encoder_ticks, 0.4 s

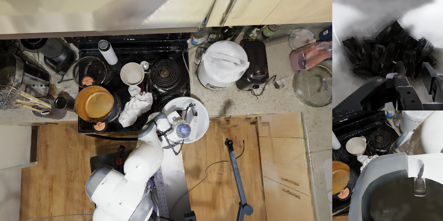R joints -9 8 -35 -151 33 160 -143, 308 -313 56, 13 1 -99, -92 38 -12, 27. Camera 261 -240 1250, 12 -2 -99, -19 -98 0
1946,2143,1655,326,2426,3874,420,27

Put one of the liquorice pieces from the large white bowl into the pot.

1911,2177,1691,346,2506,3858,336,21
